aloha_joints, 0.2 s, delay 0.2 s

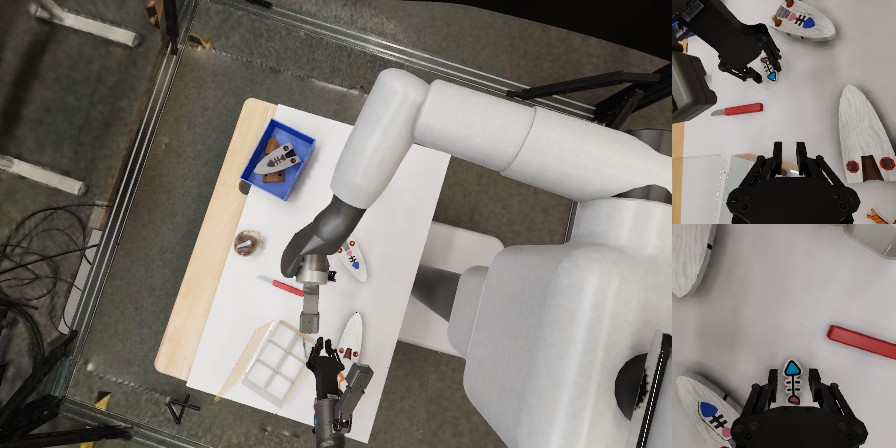R joints 81 8 -122 -79 52 37 27, 353 38 43, -4 21 -98, 98 20 0, 34. L joints -78 79 127 -112 -9 -11 -13, 300 177 108, 27 -65 -71, -88 14 -46, 16. Camera 325 -62 927, 2 -6 -100, -97 -25 -1
[-1.359, 1.374, 2.210, -1.963, -0.151, -0.189, -0.234, 0.22, 1.421, 0.133, -2.137, -1.375, 0.913, 0.643, 0.476, 0.48]

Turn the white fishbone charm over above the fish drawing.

[-1.359, 1.374, 2.210, -1.963, -0.151, -0.189, -0.234, 0.20, 1.384, 0.132, -2.129, -1.346, 0.889, 0.636, 0.480, 0.42]
